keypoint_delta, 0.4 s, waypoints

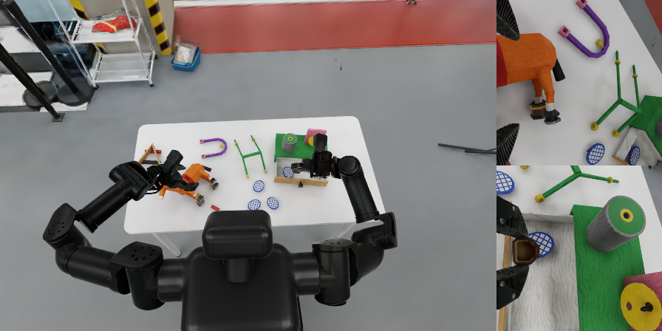R 232 1169 612, -22 89 40, 96 26 -6, 33. L -238 1168 573, 51 76 41, 65 -3 -76, 95. Camera 1280, 0 88 47, 100 0 0

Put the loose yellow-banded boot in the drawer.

R550520512579518498517493501 L502506504460534512442520481
